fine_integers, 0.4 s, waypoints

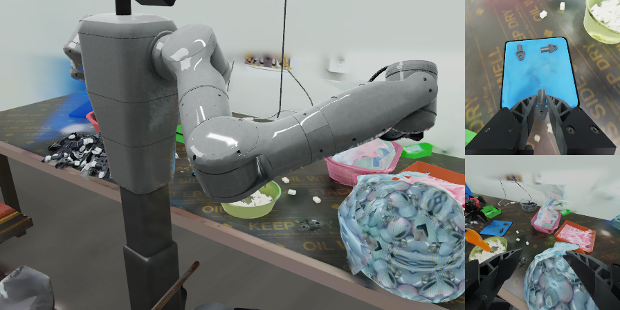R 255 -510 315, 73 39 -56, 48 -88 0, 79. L 371 134 63, 14 -41 -90, -95 -30 -1, 15. Camera -570 -789 626, 69 60 -40, 65 -76 0
25493,-50992,31496,-25114,-6420,-13282,7880,37115,13415,6271,22847,-16811,5249,1497

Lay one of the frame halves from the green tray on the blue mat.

25493,-50992,31496,-25114,-6420,-13282,7880,34399,9217,4671,20907,-18587,4842,0
